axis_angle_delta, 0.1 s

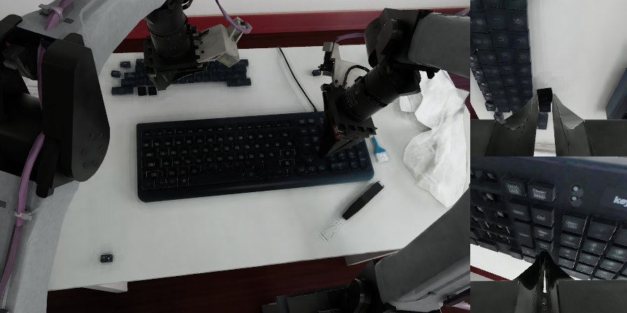R 268 -244 32, 3 34 -94, -3 -94 -34, 0. L 446 28 32, 2 -11 -99, -100 0 -2, 14. Camera 45 -1 558, 40 -14 -91, -16 -98 8

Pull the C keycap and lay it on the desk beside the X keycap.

right position: -1.5 0.0 -1.4; rotation: -0.09 1.00 0.00 2.1
left position: 0.1 0.2 -0.4; rotation: -0.71 0.38 -0.59 1.0; gripper: 0.8
